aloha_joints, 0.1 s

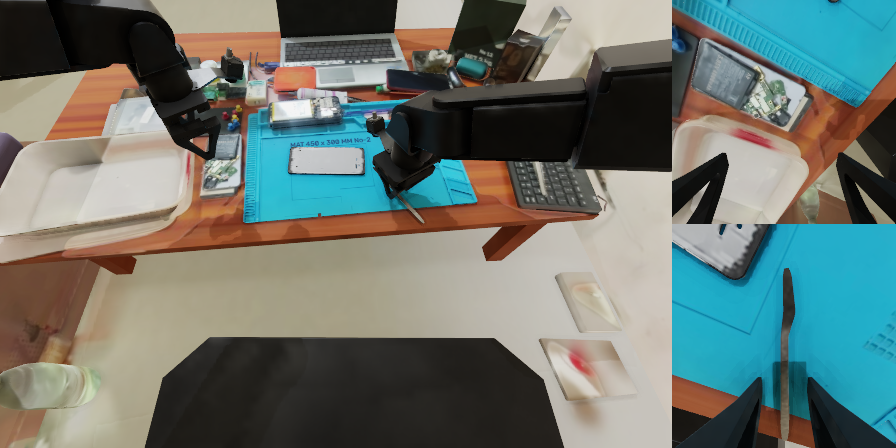R joints -72 24 104 -87 -88 -32 65, 562 -91 19, 0 0 -100, 54 -84 0, 35. L joints 88 -45 -108 84 85 -15 -70, 590 258 125, 1 1 -100, -82 -57 -1, 85. Torso joints 320. Base. Camera 218 27 484, 50 0 -87, 0 -100 0
[1.542, -0.786, -1.882, 1.474, 1.481, -0.260, -1.228, 0.85, -1.263, 0.413, 1.808, -1.515, -1.543, -0.567, 1.132, 0.35, 0.320, 0.000, 0.000, 0.000]

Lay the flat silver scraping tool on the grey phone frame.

[1.542, -0.786, -1.882, 1.474, 1.481, -0.260, -1.228, 0.87, -1.256, 0.411, 1.811, -1.508, -1.542, -0.562, 1.127, 0.35, 0.320, 0.000, 0.000, 0.000]
